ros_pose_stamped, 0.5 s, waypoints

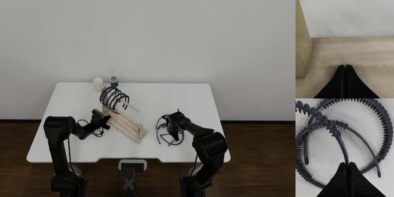R 284 -211 61, 5 -1 -100, -94 -33 -4, 3. L 413 184 21, 71 -54 -45, -61 -79 0, 0. Camera -104 -50 982, 57 -2 -82, -1 -100 2
right_pose: {position: {x: 0.2836, y: -0.2113, z: 0.0606}, orientation: {x: -0.817, y: 0.577, z: -0.023, w: 0.009}}
right_gripper: {position: 0.0027}
left_pose: {position: {x: 0.4126, y: 0.1841, z: 0.0211}, orientation: {x: 0.807, y: -0.275, z: 0.496, w: 0.166}}
left_gripper: {position: 0.0000}

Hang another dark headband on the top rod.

right_pose: {position: {x: 0.3087, y: -0.1881, z: 0.1312}, orientation: {x: -0.884, y: 0.366, z: -0.228, w: 0.178}}
right_gripper: {position: 0.0000}
left_pose: {position: {x: 0.4068, y: 0.1881, z: 0.0108}, orientation: {x: 0.817, y: -0.271, z: 0.481, w: 0.164}}
